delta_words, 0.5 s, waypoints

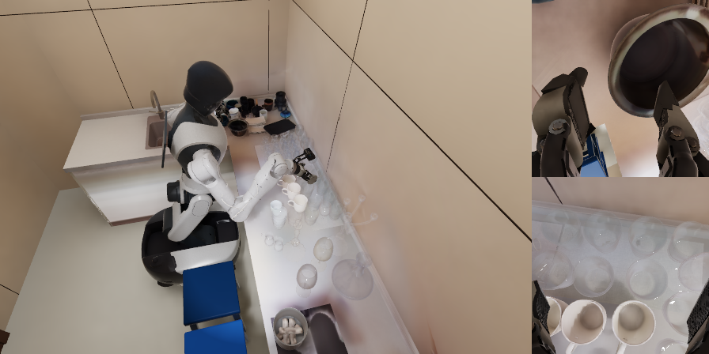R 248 1079 1022, 77 56 30, 37 -1 -93, 121. L -306 1232 1756, 35 93 13, 93 -36 8, 52. Camera 1348, 0 74 68, 100 0 0

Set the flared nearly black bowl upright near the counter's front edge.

L right 5 down 45 near 24 tipnear 5 cw 2 close 11
